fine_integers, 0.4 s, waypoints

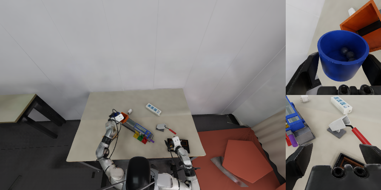R 290 -222 132, 79 38 -47, 43 -90 -1, 81. L 450 235 212, 80 2 -60, -53 -46 -71, 66. Camera -47 -39 1093, 65 4 -76, 3 -100 -3
28961,-22244,13217,-24525,-5513,-14650,8059,44971,23523,21158,-20984,12668,-10249,6594

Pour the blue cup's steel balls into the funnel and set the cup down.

28952,-22236,13202,-24519,-5501,-14650,8044,46549,23909,21674,-20186,12437,-9902,2511
